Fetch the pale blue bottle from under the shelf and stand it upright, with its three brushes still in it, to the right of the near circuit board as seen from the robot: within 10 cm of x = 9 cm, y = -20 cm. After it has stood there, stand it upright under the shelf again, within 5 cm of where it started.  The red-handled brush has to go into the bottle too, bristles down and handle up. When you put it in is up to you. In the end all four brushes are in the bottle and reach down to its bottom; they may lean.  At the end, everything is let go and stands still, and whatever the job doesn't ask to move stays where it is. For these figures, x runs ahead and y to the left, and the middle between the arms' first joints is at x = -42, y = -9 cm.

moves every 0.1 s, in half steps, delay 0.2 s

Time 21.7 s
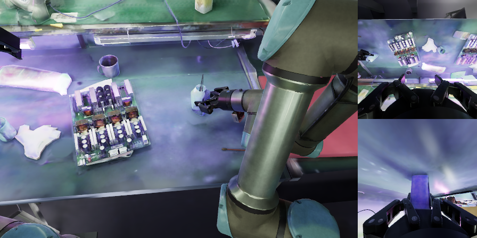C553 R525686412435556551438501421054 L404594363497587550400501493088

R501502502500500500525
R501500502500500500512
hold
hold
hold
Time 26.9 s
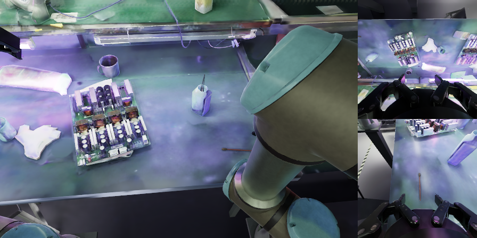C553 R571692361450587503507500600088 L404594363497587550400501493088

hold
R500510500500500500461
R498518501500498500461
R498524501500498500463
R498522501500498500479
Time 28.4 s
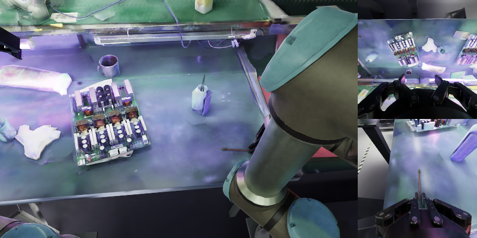C553 R571699362450586503506500600011 L404594363497587550400501493088

hold
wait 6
R500488500
R500476500
R501466502
R501470502
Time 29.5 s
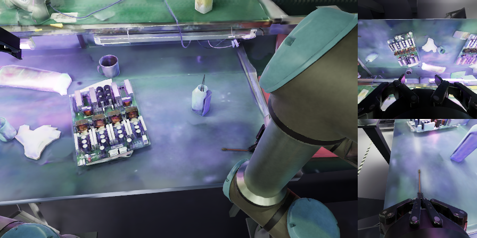C553 R571698362450586503506500600001 L404594363497587550400501493088

R501482502
R500494500
hold
hold
R501498502500498497499
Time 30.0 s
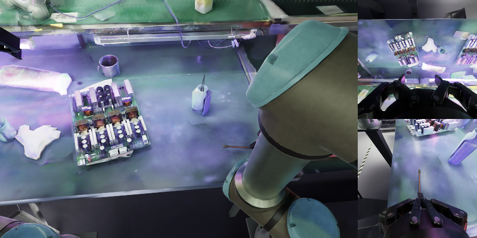C553 R571694362450586503506500600001 L404594363497587550400501493088

R505496503498490491499
R511492509494480481499
R516486518491472471499
R516478528492466462499
R515466545494462456499
R511450565497458447499
R499434585503456442499
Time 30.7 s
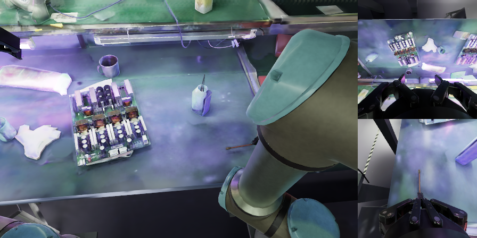C553 R574690365469594491488506599001 L404594363497587550400501493088

R481416601512456440499
R456400611519458442499
R431384617526460444499
R410376614531464450499
R394370601535466455499
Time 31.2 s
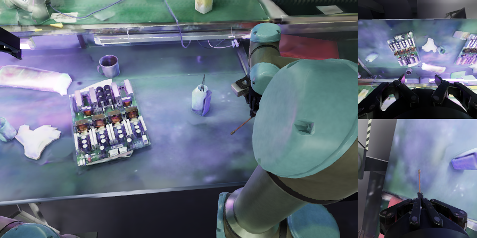C553 R570672386517598495459511591001 L404594363497587550400501493088

R383370584537470463499
R381380564535476470499
R393396547530480480499
R415420530524486485499
R448450516513490491499
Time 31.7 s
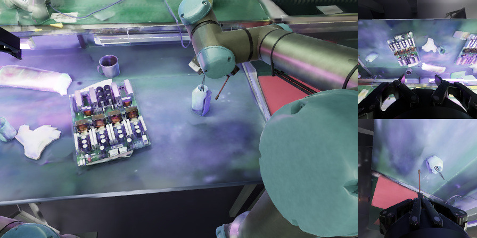C553 R546644406544585528441504581001 L404594363497587550400501493088

R477478507507496496499
R494494502
hold
hold
hold
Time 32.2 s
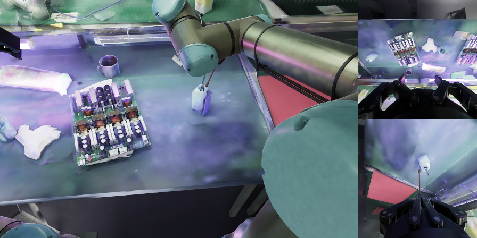C553 R537635409546580538437500578001 L404594363497587550400501493088

R488504502504498489499
R479508503509494479499
R475512505510494478499
R478512505512494480499
R475512508512494477499
R475510505512494477499
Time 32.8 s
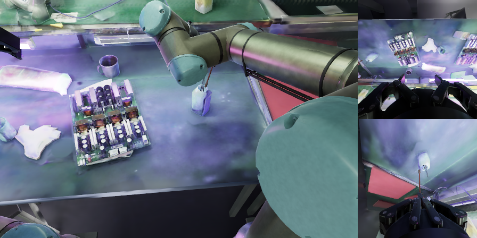C553 R534636410553572543435503576001 L404594363497587550400501493088

R475510505512494477499
R475512505512494477499
R477512504512494480499
R477512504510494478499
R475510505512492477499
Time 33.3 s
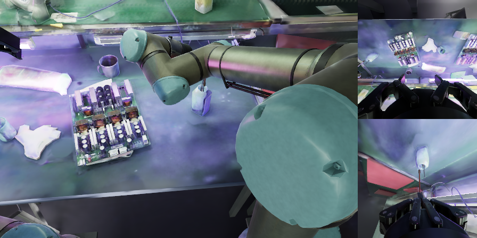C553 R528638411563557553432508573001 L404594363497587550400501493088

R475512505510492478499
R488518502507496489499
R502528499
R506534498
R509536498
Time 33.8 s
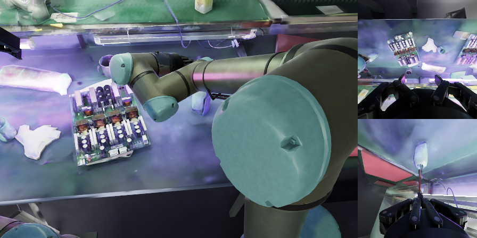C553 R524640412567544559430512570001 L404594363497587550400501493088

R507536499
R507534499
R507532499
R510532497
R510534497
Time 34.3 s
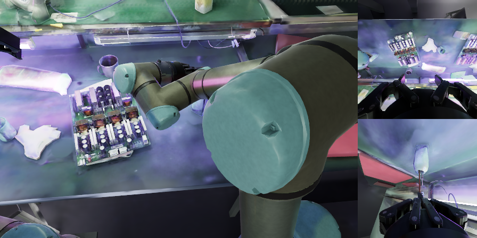C553 R525647412567544560430512570001 L404594363497587550400501493088

R510534497
R510534499
R507522499
R506520500
R503520500
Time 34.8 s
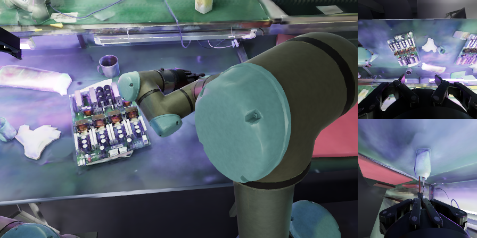C553 R527654411567544560430512570001 L404594363497587550400501493088

R504526499
R504524499
R504522499
R503520500
R503518500
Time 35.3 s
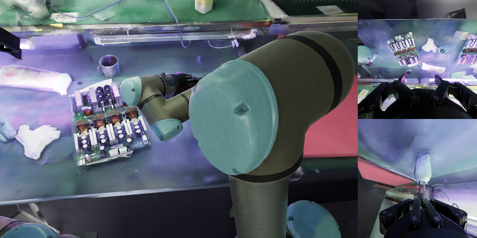C553 R527658411567544560430512570001 L404594363497587550400501493088

R503516500
R504516502
R503514500
R504514499
R504512499
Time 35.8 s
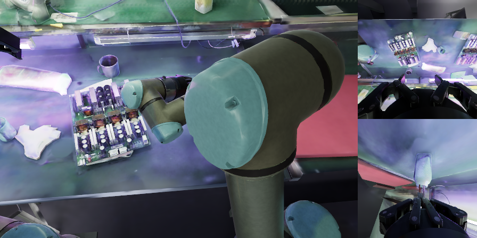C553 R528661411567544560430512570001 L404594363497587550400501493088

R503512500
R503510500
R503510500
R503508500
R503510500
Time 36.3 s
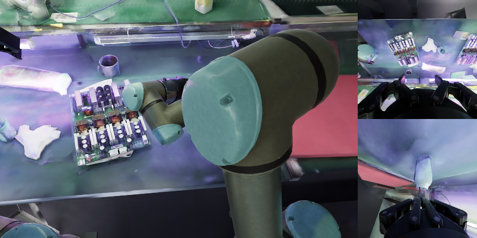C553 R528663410567544560430512570001 L404594363497587550400501493088

R503508500
R503510500
R503508500
R503510500
R503508500
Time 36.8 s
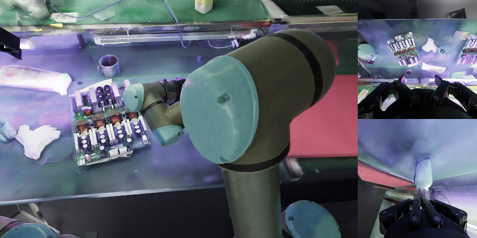C553 R528664410567544560430512570001 L404594363497587550400501493088

R503510500
R503508500
R503508500
R501506502
R500504500
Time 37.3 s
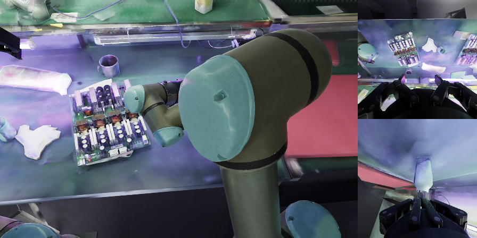C553 R528666410567544560430512570001 L404594363497587550400501493088

R500504500
hold
hold
hold
R501500502500500500514
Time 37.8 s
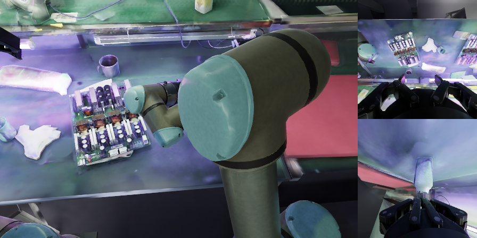C553 R528666410567544559430512571001 L404594363497587550400501493088

R501500502500500500513
R500500500500500500512
hold
hold
hold
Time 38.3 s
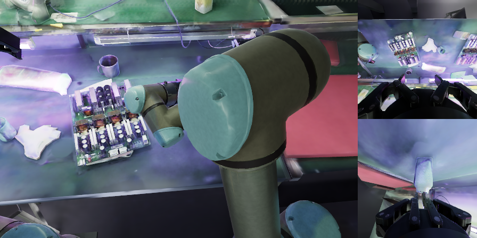C553 R529666410567544559430512571014 L404594363497587550400501493088

hold
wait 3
R499498498498498501540
R497498497498498504540
R495498497500498506540
R497498497501498504540
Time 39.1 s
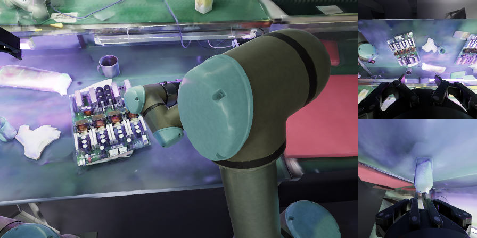C553 R528666410567545559430512570022 L404594363497587550400501493088

R497498497501498504540
R496498495500496506533
R496498495500498506520
R496498495498496504508
R497496497
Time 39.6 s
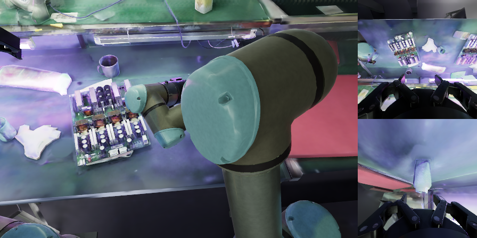C553 R527666410564547561428509569084 L404594363497587550400501493088

R497498497500496503500
R497498497501498504500
R496498495500498506500
R497496497
hold
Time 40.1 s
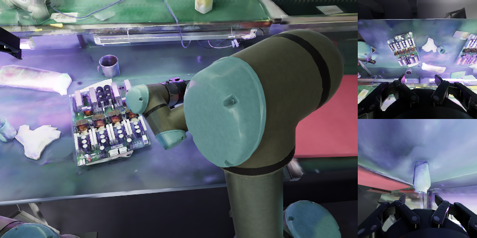C553 R526666409561549562426508567088 L404594363497587550400501493088

hold
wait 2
R501514502500498503500
R504548507500496506500
R507586515499494511500
R512610514498494513500
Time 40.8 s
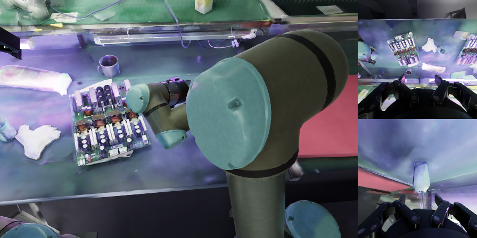C553 R526667409559551562425506566088 L404594363497587550400501493088

R513602510498492513500
R510574505499494508500
R505536503
R503512500
hold
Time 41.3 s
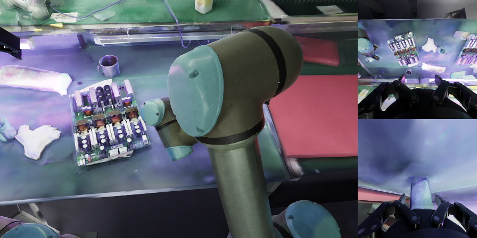C553 R528686411551556565422500562088 L404594363497587550400501493088

hold
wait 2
R501500502499500498460
R500502500499500498460
R500500500500500500460
R500500500500500500460
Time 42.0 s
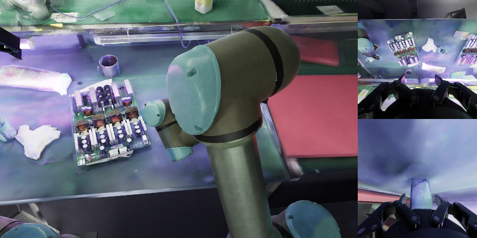C553 R528687411551556565422500562078 L404594363497587550400501493088

R500500500500500500460
R500500500500500500460
R500500500500500500460
hold
hold
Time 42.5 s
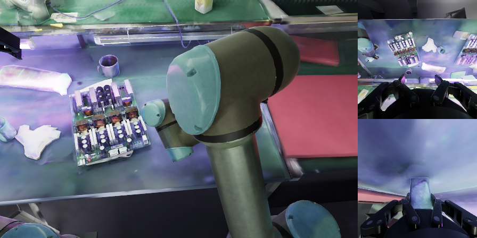C553 R528687411552556565422500562061 L404594363497587550400501493088

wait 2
R500488500
R500476500
R500464500
R500464500
R500464500
R500466500
R500476500
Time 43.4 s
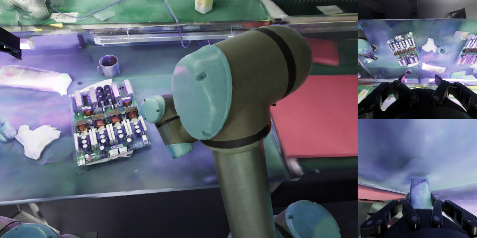C553 R528681411552556565422500562061 L404594363497587550400501493088

R498488501
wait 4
R507500505
R526506518495500504490
R552514537492498506490
R580522553488496510490
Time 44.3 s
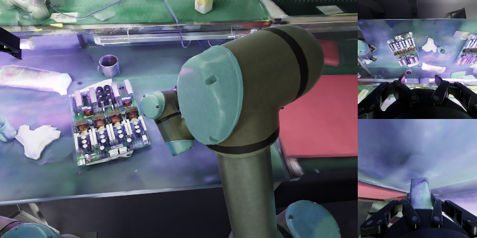C553 R529678412551556565422500562061 L404594363497587550400501493088

R603520565488492510490
R621518571489488512490
R635504574493484511490
R645494571499480508490
R652480564504478502490
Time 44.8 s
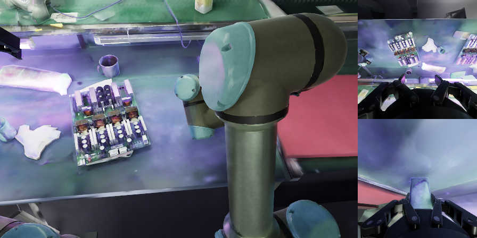C553 R549682425543565562418499557061 L404594363497587550400501493088

R653472553509478498490
R647462543512480492490
R634460530512482490490
R615460518511484488490
R587468510509486489490
